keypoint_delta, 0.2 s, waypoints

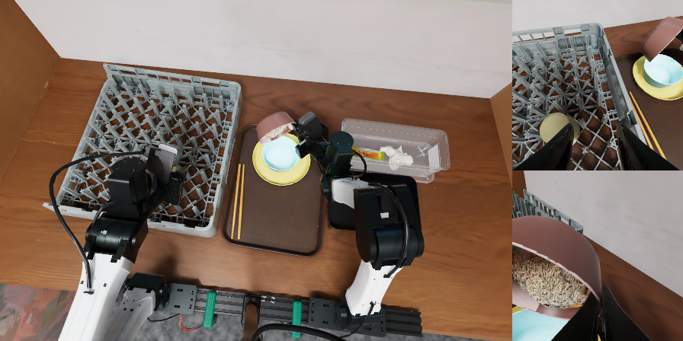R 125 761 449, -55 18 81, 79 -20 58, 4. L -177 667 271, 27 59 76, 94 1 -34, 37. Camera 899, 2 93 37, 100 -2 0

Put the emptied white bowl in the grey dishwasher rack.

R507519489500472505493474499 L500500500496500501504500498
